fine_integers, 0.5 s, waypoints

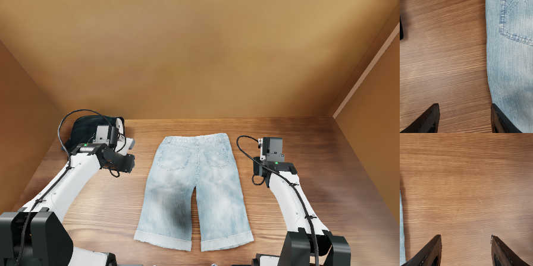R 356 -309 158, 57 -22 -80, -11 -98 19, 40. L 358 242 162, 39 -5 -92, -18 -98 -2, 42. Camera -41 -67 838, 64 2 -77, 1 -100 -3
35595,-30935,15835,27912,-728,8869,4046,35783,24171,16180,30539,-2784,6239,4182

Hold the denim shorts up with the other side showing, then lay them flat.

done
